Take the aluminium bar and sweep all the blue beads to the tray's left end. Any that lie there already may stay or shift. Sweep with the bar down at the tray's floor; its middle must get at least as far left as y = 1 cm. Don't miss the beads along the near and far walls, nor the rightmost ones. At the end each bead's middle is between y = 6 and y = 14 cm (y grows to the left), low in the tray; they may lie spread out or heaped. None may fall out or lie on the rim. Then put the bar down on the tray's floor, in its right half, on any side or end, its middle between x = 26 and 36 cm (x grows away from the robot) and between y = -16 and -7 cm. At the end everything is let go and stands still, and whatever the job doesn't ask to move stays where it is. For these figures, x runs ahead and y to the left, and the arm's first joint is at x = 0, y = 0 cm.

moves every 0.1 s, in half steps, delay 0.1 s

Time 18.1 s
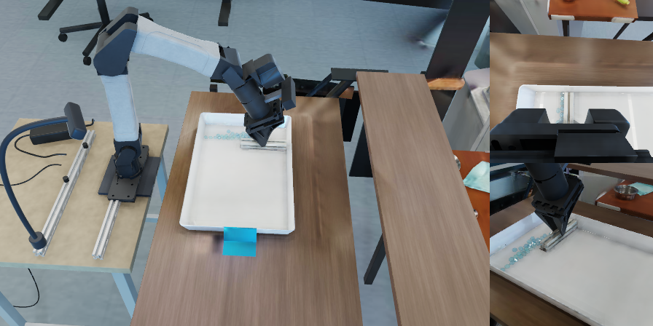C547 R514702456549587498495500400017

R499474511500502500490
R500450500500500496490
R482446486499500497490
R471442478
R468450475499498497490
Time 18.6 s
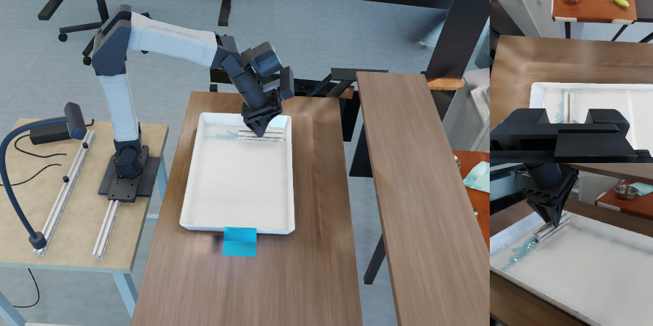C547 R511696456548588497495500400017

R470462471500498500490
R484482483
R495494493
hold
hold
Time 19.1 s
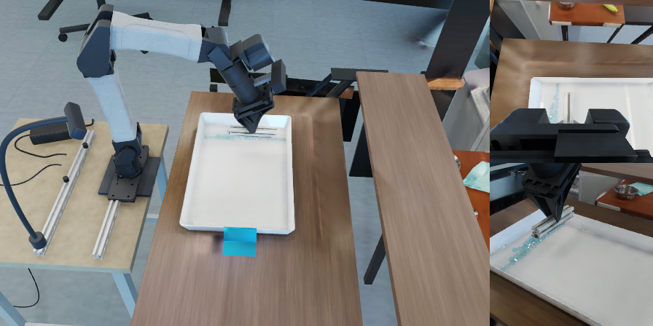C547 R507689452549587497494500400017

hold
hold
R494502481
R490504463
R482508439
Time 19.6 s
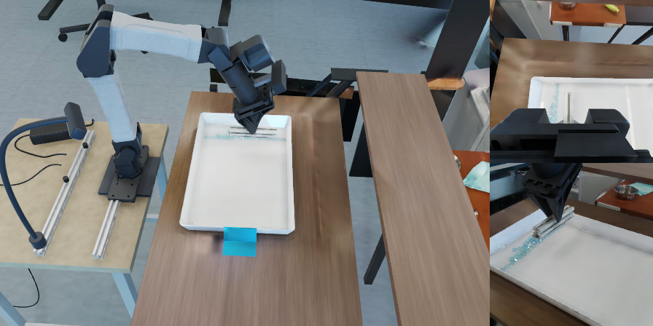C547 R507689450549587498495500400017

R474514428
R469522430498496504490
R466532431499494506490
R466534431501492507490
R466534431501492507490
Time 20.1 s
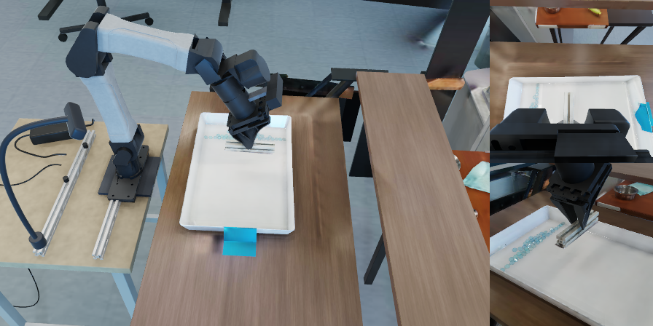C547 R504688434550586496491500400017

R467536433499490506490
R469536441500490504490
R474536459502490505490
R481544472502490505490
R486552484503490506490
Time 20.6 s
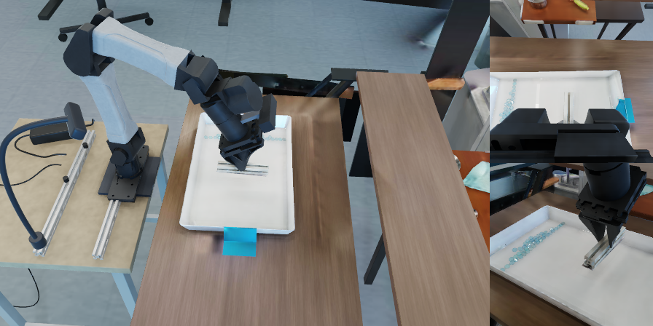C547 R500690419551586495492499400017

R486558488503494508490
R486558493503496511490
R485560499505496512490
R486560502505498512490
R487562504505498512490
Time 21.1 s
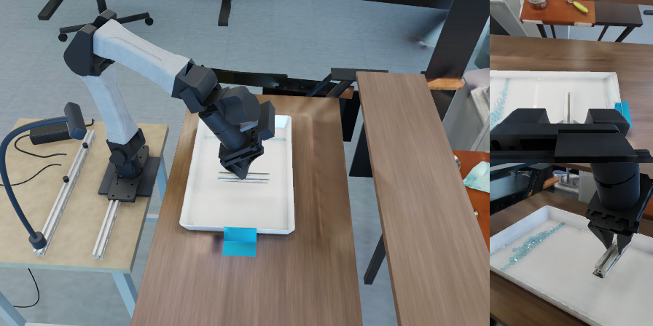C547 R501693415553585495494498400017

R487560504505498512490
R487562504507498513490
R485560503507500513490
R486554506505500512490
R482548509505500512490
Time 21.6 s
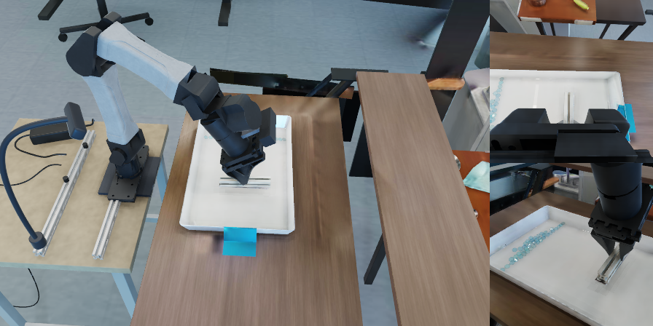C547 R502696415553585496495498400017

R482544509505500512490
R482544509505500512490
R484544510505500512490
R484544510505500512490
R485536508503500511490
R493520505503500506490
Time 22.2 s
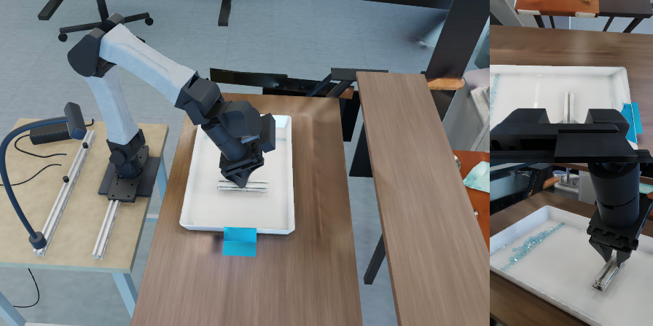C547 R500700415550587497495500400017

R499506502
hold
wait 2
R502498501500500500530
R502498501500500500530
R502498501500500500527
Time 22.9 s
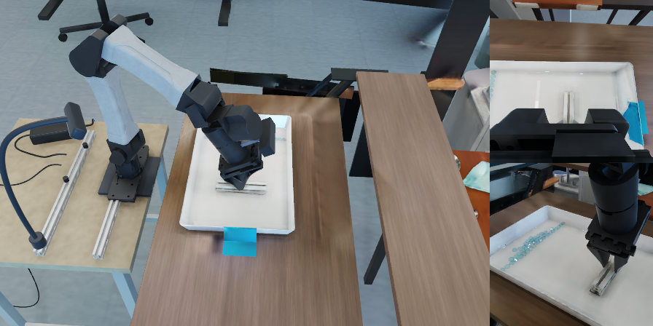C547 R499702416548588498495501400029

R500498500500500500506
hold
hold
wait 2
R498482499
R496464500
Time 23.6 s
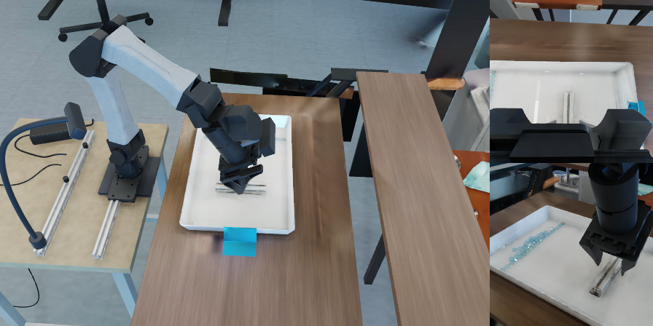C547 R499702416547588498495501400047

R494432499
R499400493496500491500
R493378492494500486500
R483366489492500485500
R485382490492498485500
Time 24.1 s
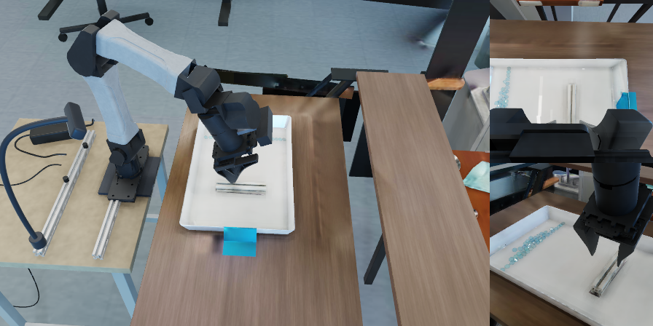C547 R494691417542591501494503400047

R490404488492498485500
R496440491495498488500
R499464493496498491500
R500472496496498491500
R500474496495500493500
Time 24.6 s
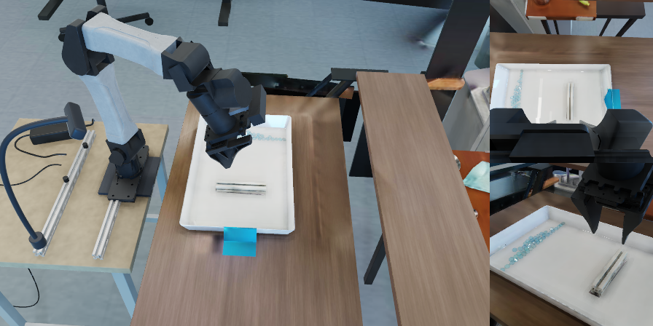C547 R492680417545589500495502400047

R500474496495500493500
R500474496495500493500
R500476496495500493500
R500484496497500494500
R500492496
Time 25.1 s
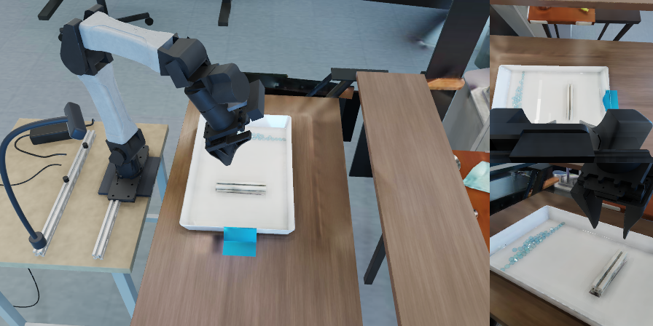C547 R492677416548588498495501400047

hold
hold
hold
hold
hold
